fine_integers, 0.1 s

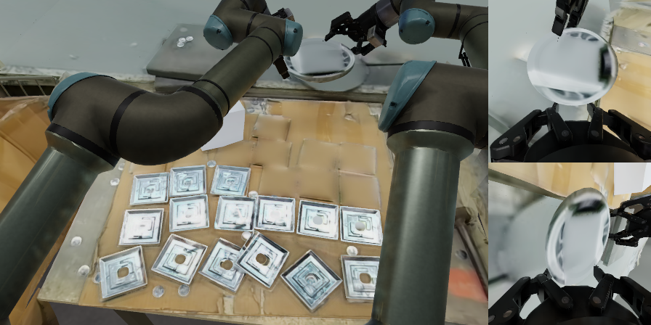R 958 -247 58, 29 59 -75, 2 78 62, 88. L 884 -81 31, 11 -41 -90, -97 -26 1, 65. Camera -6 0 663, 64 3 -77, 2 -100 -2
95790,-24670,5794,1683,27064,9349,8760,88352,-8061,3095,22473,-17168,4979,6543

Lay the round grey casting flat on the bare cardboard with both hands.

95721,-24273,6182,1618,27027,9423,8760,88404,-8467,3819,22377,-17203,5155,6566
